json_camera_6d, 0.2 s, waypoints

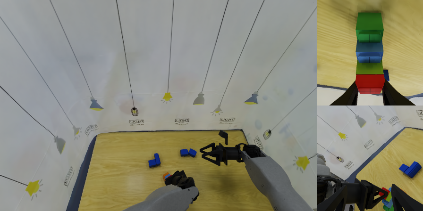R 204 219 716, -100 2 9, 9 -8 99, 58. L 63 371 784, -24 27 93, -86 38 -33, 31. Base. Camera 931, 1 -64 -77
{"right": {"position": [0.204, 0.219, 0.716], "rotation": [-0.025, -0.997, -0.074, 0.086, -0.076, 0.993], "gripper": 0.058}, "left": {"position": [0.063, 0.371, 0.784], "rotation": [0.441, 0.886, -0.142, -0.864, 0.377, -0.333], "gripper": 0.031}, "base": [0.000, 0.000, 0.000]}

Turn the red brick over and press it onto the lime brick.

{"right": {"position": [0.204, 0.219, 0.716], "rotation": [-0.026, -0.997, -0.073, 0.087, -0.075, 0.993], "gripper": 0.058}, "left": {"position": [0.064, 0.368, 0.784], "rotation": [0.442, 0.886, -0.136, -0.861, 0.378, -0.340], "gripper": 0.000}, "base": [0.000, 0.000, 0.000]}
